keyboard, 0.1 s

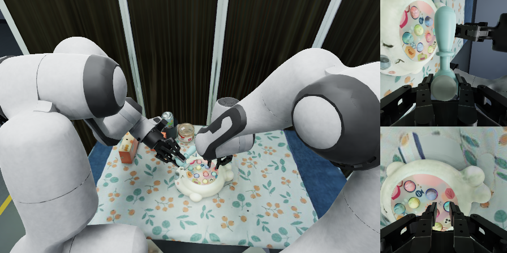R 106 729 554, -6 100 2, 94 6 -32, 21. L -35 670 528, 77 47 -44, 47 -87 -11, 34. Camera 822, 1 68 73, 100 -1 0

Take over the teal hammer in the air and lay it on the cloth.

R> a3 r12 w6 e2 j3 z41 L> x34
